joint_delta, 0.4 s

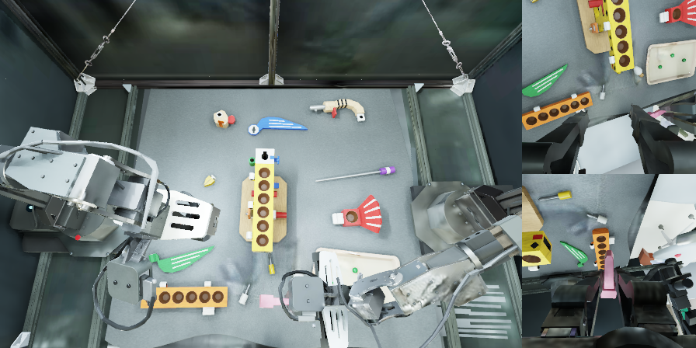R joints 27 -1 18 -23 34 45, -191 -27 202, -11 67 -74, -99 -2 13, 11. L joints -13 -13 -2 0 87 87, -66 132 329, -7 -30 -95, -17 -93 31, 38. Camera -146 29 828, 32 1 -95, 1 -100 0

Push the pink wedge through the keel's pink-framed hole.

R501506499496501508489 L472542474500472663501
